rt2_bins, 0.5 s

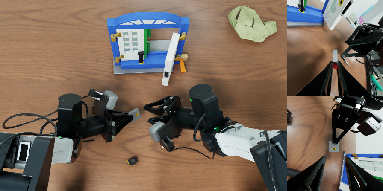R 276 18 83, 24 86 -46, 57 25 78, 45. L 270 83 68, 34 -85 -40, -61 -52 59, 10. Camera 34 36 901, 34 0 -94, 0 -100 0

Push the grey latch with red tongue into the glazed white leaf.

0 126 120 132 128 128 128 126 128 128 128 128 128 128 255
